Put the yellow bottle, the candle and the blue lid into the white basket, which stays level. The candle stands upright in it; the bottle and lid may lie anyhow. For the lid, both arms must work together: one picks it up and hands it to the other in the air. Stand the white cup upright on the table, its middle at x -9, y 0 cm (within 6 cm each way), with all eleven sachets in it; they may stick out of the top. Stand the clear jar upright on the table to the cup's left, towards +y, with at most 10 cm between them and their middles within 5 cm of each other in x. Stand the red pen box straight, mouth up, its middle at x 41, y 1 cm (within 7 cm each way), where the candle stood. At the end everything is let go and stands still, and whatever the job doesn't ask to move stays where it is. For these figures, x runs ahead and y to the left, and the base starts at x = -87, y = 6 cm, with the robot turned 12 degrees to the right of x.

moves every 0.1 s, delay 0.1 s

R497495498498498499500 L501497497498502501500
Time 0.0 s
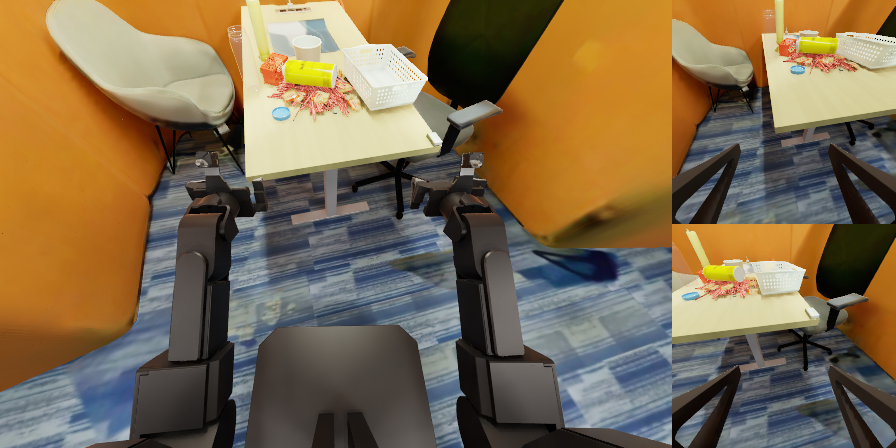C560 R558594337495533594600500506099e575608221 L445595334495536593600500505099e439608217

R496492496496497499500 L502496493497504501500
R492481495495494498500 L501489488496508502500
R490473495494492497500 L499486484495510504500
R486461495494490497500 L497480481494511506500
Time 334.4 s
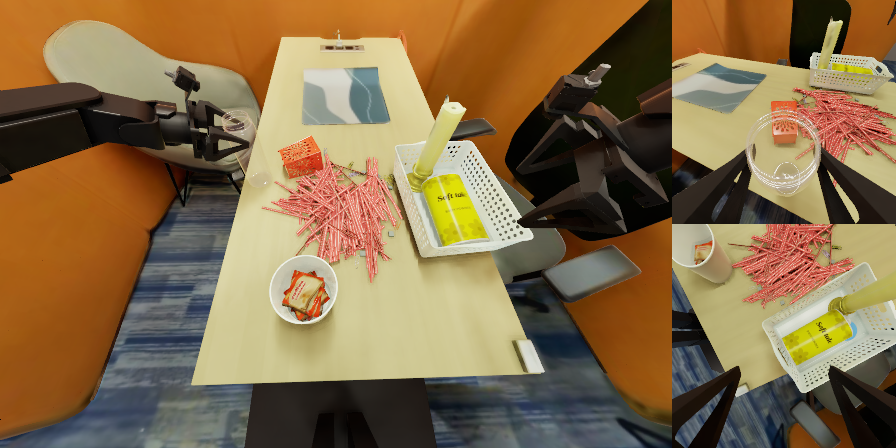C560 R562562297465593514539501592099e642519244 L448580352586538534537500407065e380527275

L499483504502500501490
L500478502502501501490
L501472492502503499490
L500475483501504499490
L497477473501506500490
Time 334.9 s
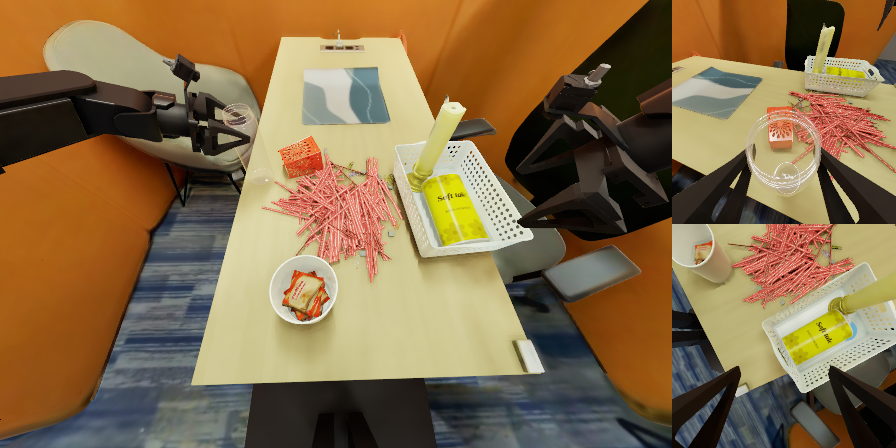C560 R562562297465593514539501592099e642519244 L452575348588538529531499405065e379524274

L494479469501506500490
L495482475501505500490
L497488473501506500490
L498491469502507500490
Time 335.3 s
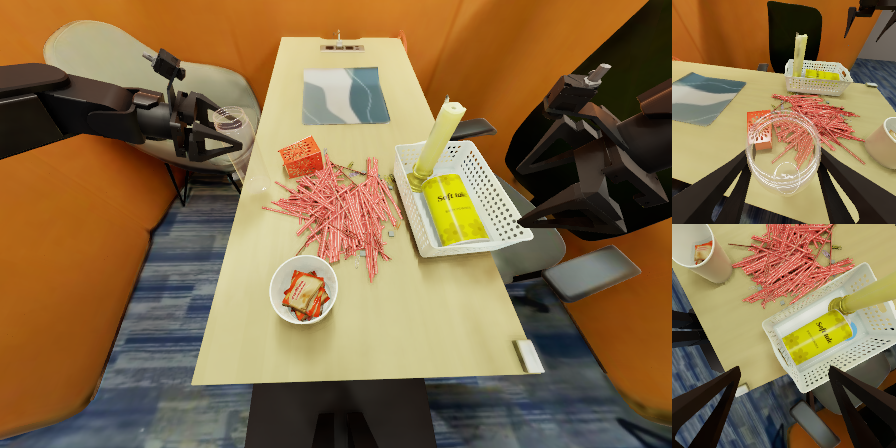C560 R562562297465593514539501592099e642519244 L453571338590538521523498403065e376522269

L497494463502507501490e486501477
L495495477502504501490e490503482
L497496476502505500490
L497500470501506501490
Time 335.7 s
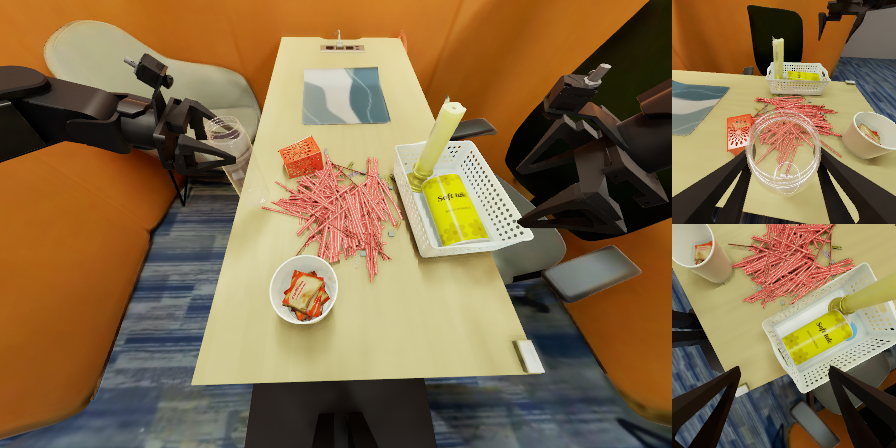C560 R562562297465593514539501592099e642519244 L454569326592538511512499401065e372522263

L497498462501507500490
L496499476501504501490
L498498476501505501490
L498497471501507500490
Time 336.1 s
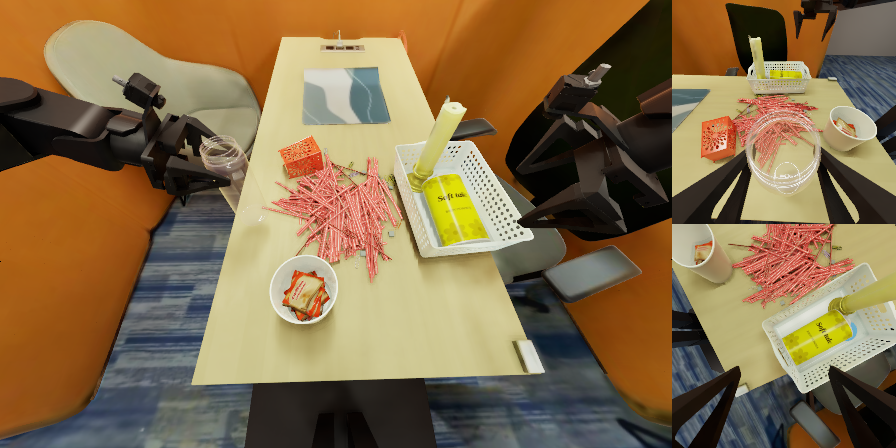C560 R562562297465593514539501592099e642519244 L456569314593537502503499400065e370522259

L498498463501508500490
L496499477502504501490
L497499475502504501490
L498499470502506501490
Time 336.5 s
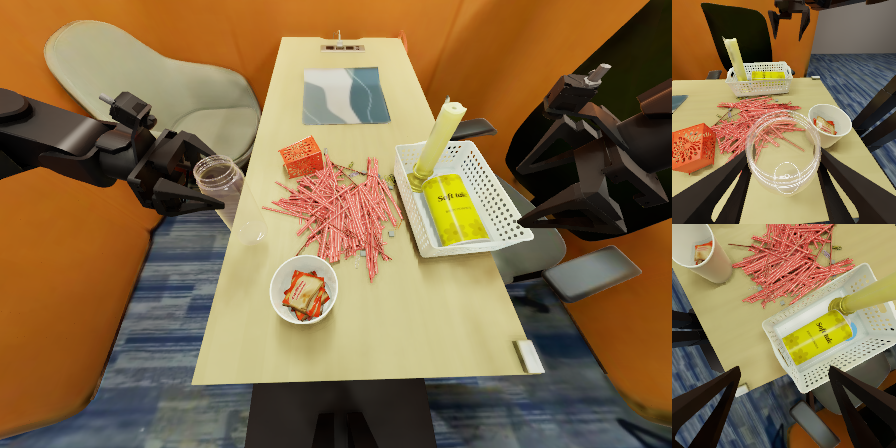C560 R562562297465593514539501592099e642519244 L457569303593537494493500400065e369522255

L498500461501508501490
L498499476501505500490
L498500477501504500490e495503486
L498504472502506501490
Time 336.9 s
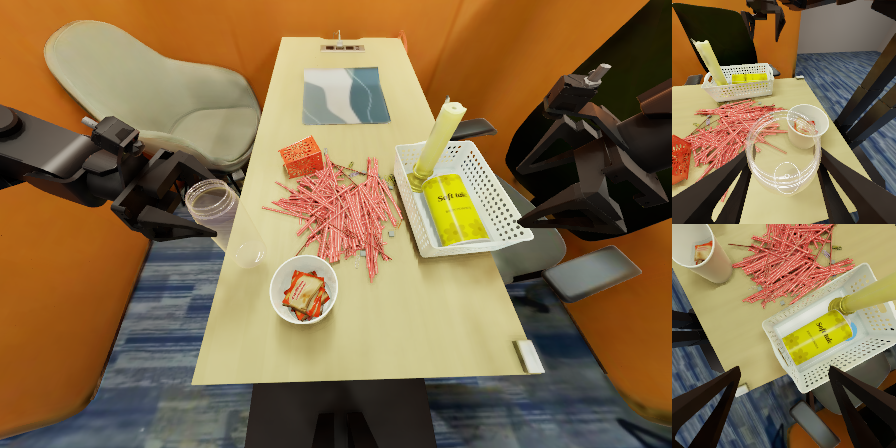C560 R562562297465593514539501592099e642519244 L458569292592536485484499401065e367521251

L498505465501507501490
L498501477501504501490
L497501483502503501490
L497503484502503501490
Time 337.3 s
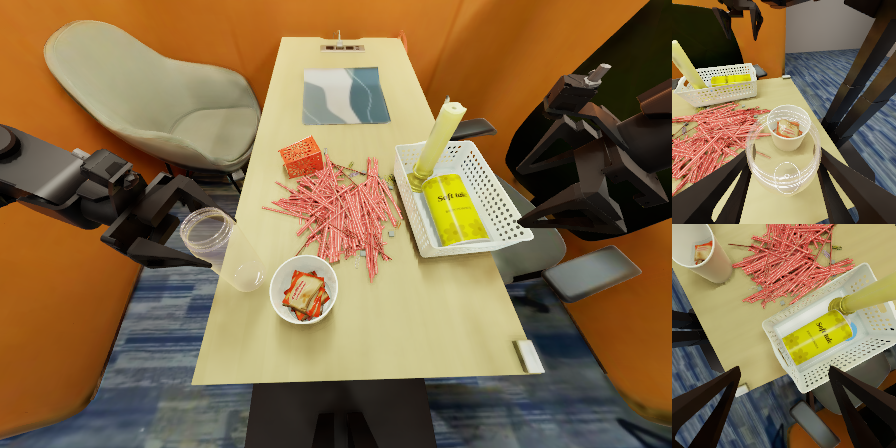C560 R562562297465593514539501592099e642519244 L460571280590537477475500403065e366523248

L497504483501503501490
L497503486501502501490
L496502490501501501490
L496502492
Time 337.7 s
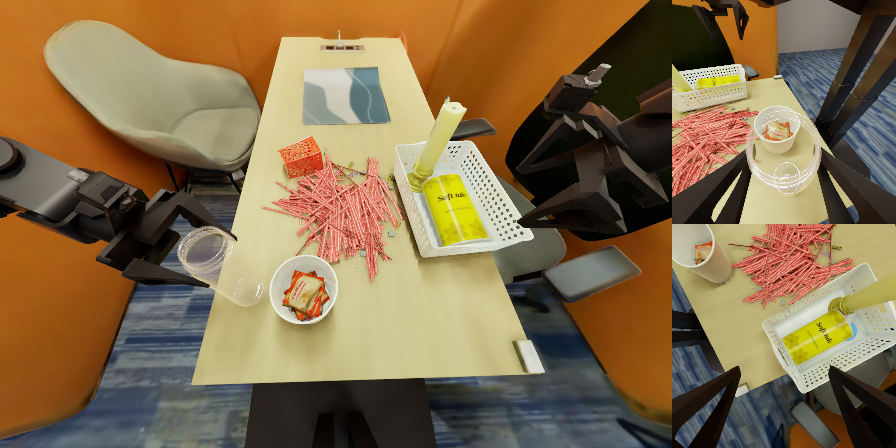C560 R562562297465593514539501592099e642519244 L460572275589536472471499404065e366523247

L496503494501501501490
L496504494
L496503495501500501490
L497503494502501501490
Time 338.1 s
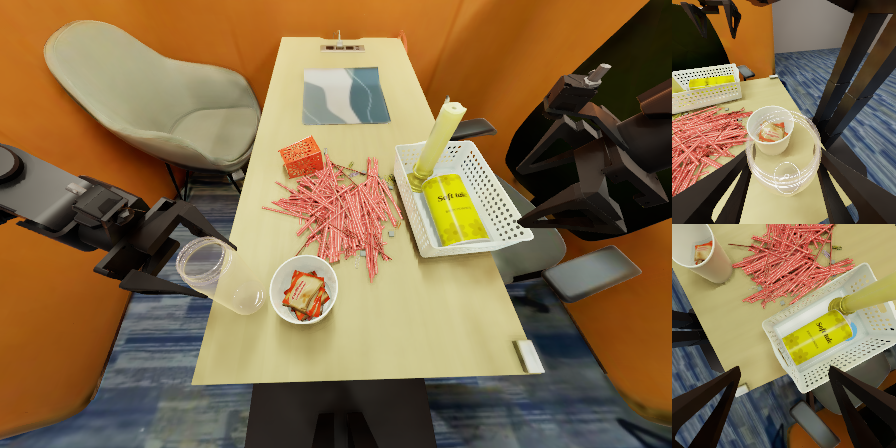C560 R562562297465593514539501592099e642519244 L461573271588536470468499405065e366523246

L496502496
L496501500
L495500502
L495500502
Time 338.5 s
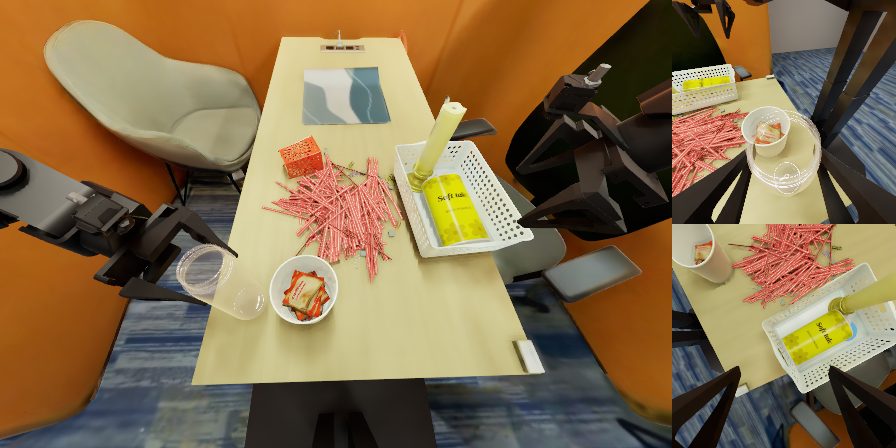C560 R562562297465593514539501592099e642519244 L461573270588536468466499406065e366523246

L495501502
L495501502
L497500502
hold
hold
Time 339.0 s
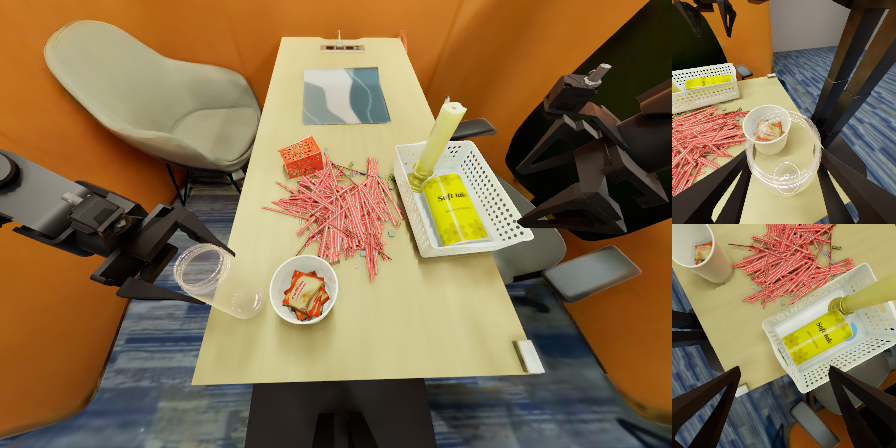C560 R562562297465593514539501592099e642519244 L460573270588537470467500405065e365523245

hold
L499505501
L499510501
L500508500
L501507501
L501508502
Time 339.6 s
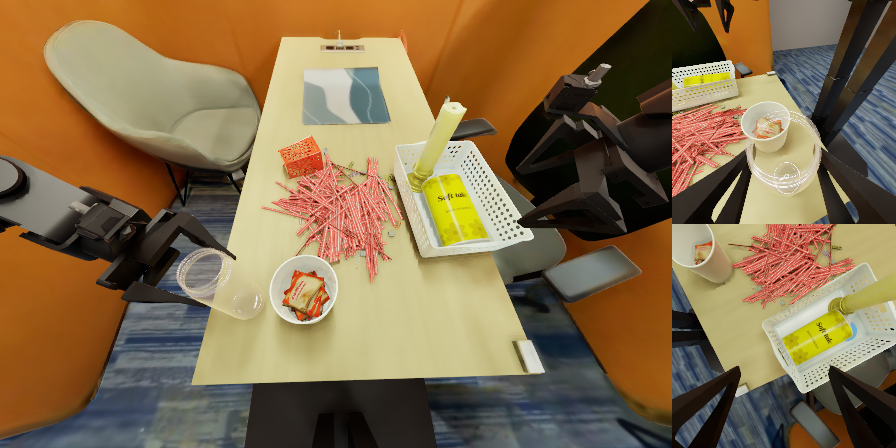C560 R562562297465593514539501592099e642519244 L459576270588538470468501405065e365524245

L501508502
L501508502
L501509502
L501507502
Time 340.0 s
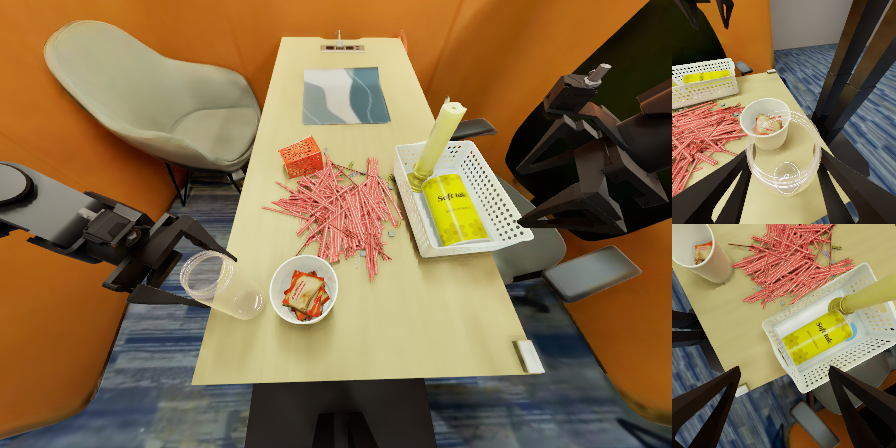C560 R562562297465593514539501592099e642519244 L459579270588538471468501405064e365524245

L502507502
L502507502
L503505502
L504503502
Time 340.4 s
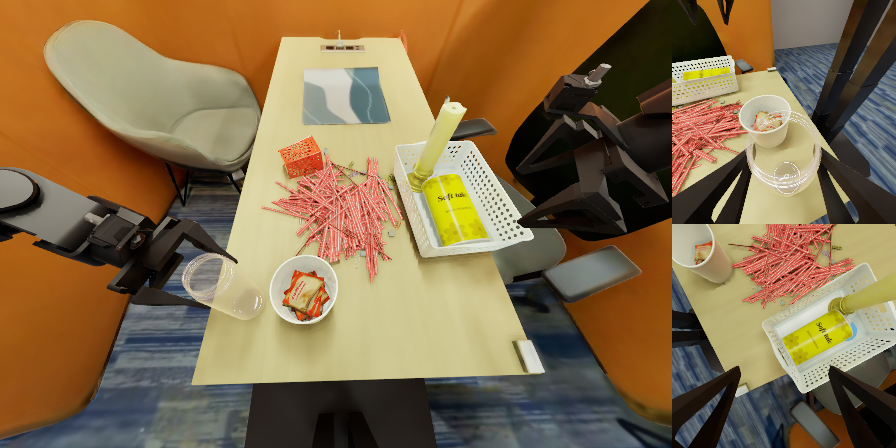C560 R562562297465593514539501592099e642519244 L458580270588538471469501405064e365525245

L504502502499501500536
L504502501499501500536
L504502502499500499527
L504501502499501499507
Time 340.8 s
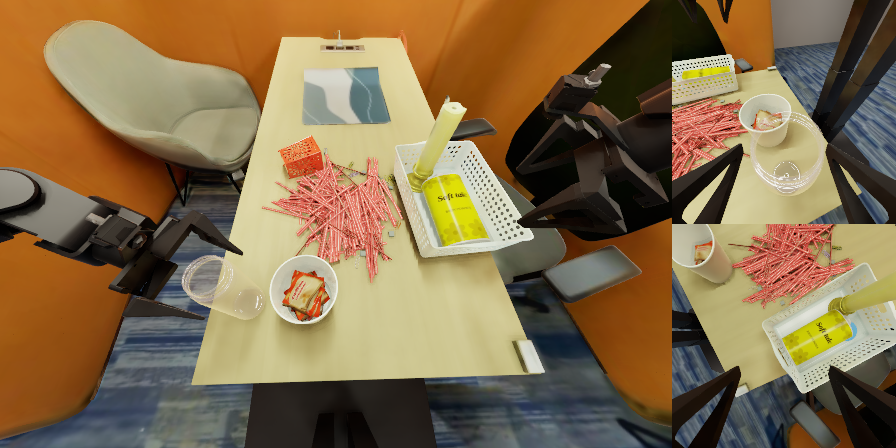C560 R562562297465593514539501592099e642519244 L459580270588539472469501405099e366525246

L502502500
hold
hold
hold
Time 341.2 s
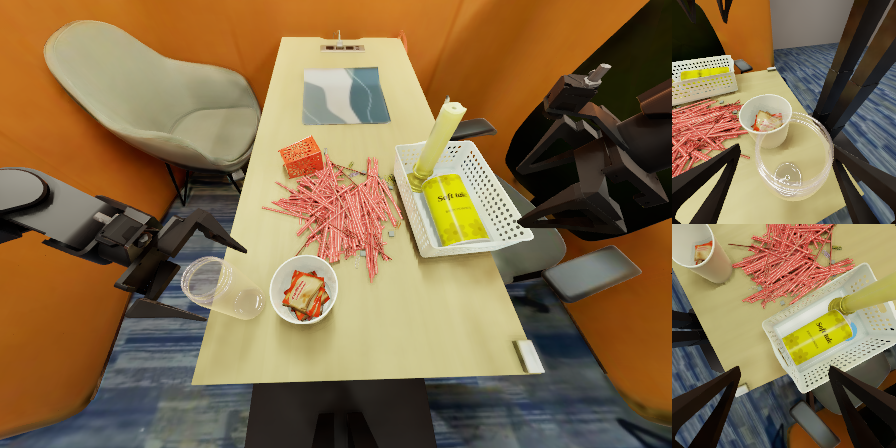C560 R562562297465593514539501592099e642519244 L459581271588538471468500405099e366526247

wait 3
L494495503
L487491505
L480487514501498501500
L476484521503497503500
L474482532504494507500
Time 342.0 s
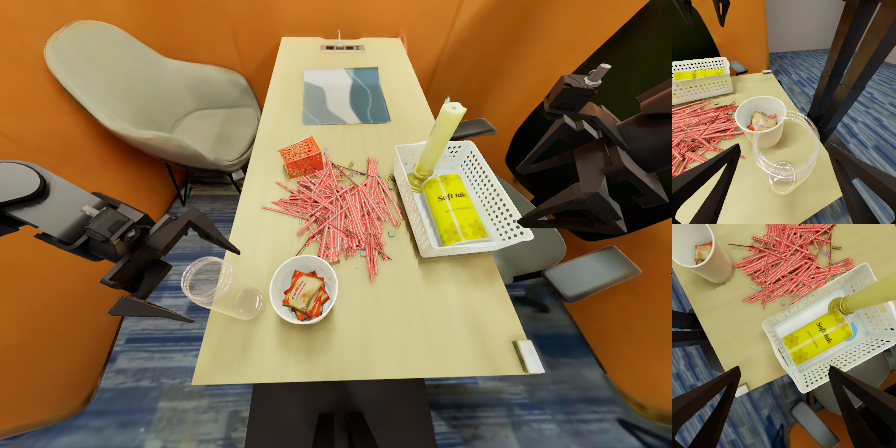C560 R562562297465593514539501592099e642519244 L454578272586538467465497406099e366524246

L477481537503493509500
L485488527504495506500
L496493528502494508500
L502496531501494512500
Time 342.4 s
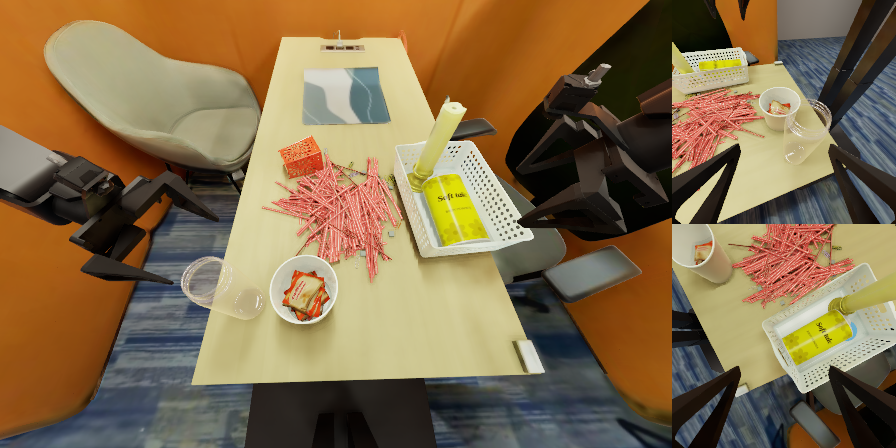C560 R562562297465593514539501592099e642519244 L449574281585546473472495404099e366521246

L503494529503497509500
L508495527501496508500
L511499530501494512500
L513497531502496511500
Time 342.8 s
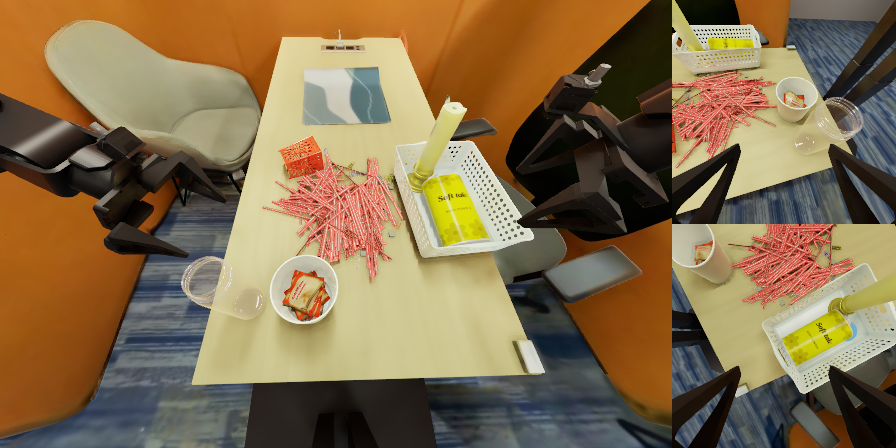C560 R562562297465593514539501592099e642519244 L451574294577561480482490402099e369518255

L513496530501496511500
L512498533501494513500
L512497531502496512500
L514495530501496512500
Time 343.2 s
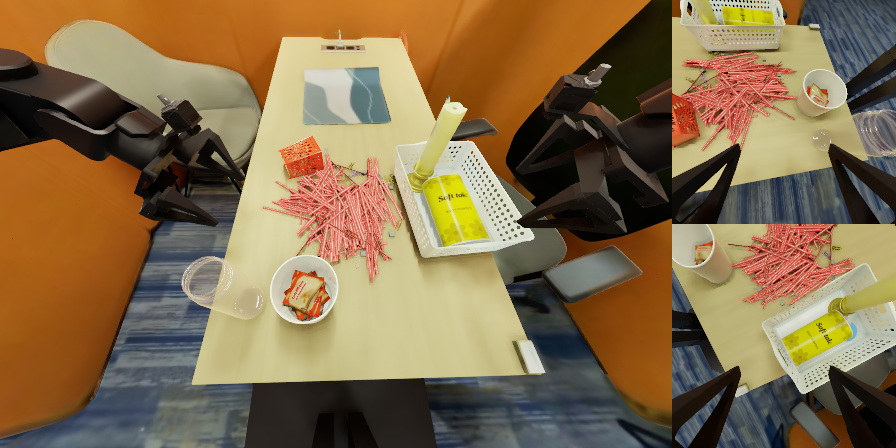C560 R562562297465593514539501592099e642519244 L456574305567573484490487401099e375513266

L513496533501495513500
L512495531502496511500e519491524
L513495531501495511500e520492524
L514495534501494512500
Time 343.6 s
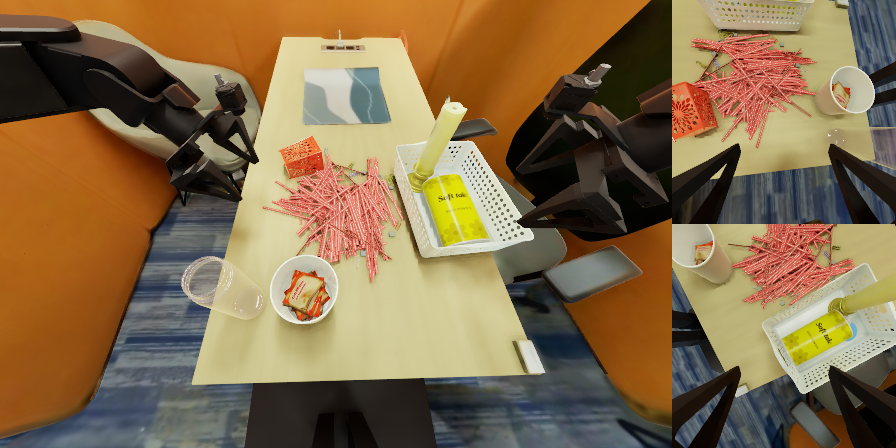C560 R562562297465593514539501592099e642519244 L460575315555583487499485401099e382509276

L514494532502496511500
L514493532502496511500
L511495534501494513500
L512495533502495512500
